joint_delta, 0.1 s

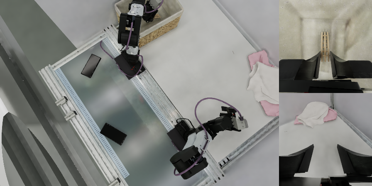R joints 1 48 1 35 18 15, 274 -343 91, 92 -32 -21, -36 -92 -16, 80. L joints 45 79 42 -20 31 38, 260 466 70, 68 -5 -73, -5 -100 1, 31. Camera -190 -40 1043, 9 13 -99, 81 -58 0

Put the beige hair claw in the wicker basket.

L507537485562519510469
